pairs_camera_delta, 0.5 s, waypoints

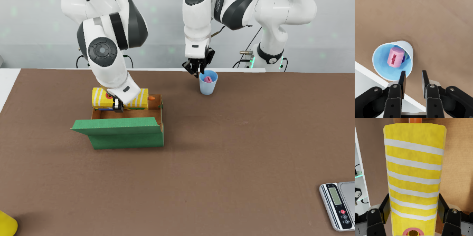R -199 -72 987, -6 25 97, 1 97 -25, 69. L 85 -178 1086, 9 52 85, -82 52 -23, 27. Camera 896, 0 -59 -81

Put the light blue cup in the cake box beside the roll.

R: position x=+11 y=-4 z=-21 rotation rx=-1.7 ry=+1.9 rz=-3.3 grip=-41 | L: position x=+6 y=+7 z=+3 rotation rx=-0.7 ry=+0.5 rz=-0.3 grip=+1
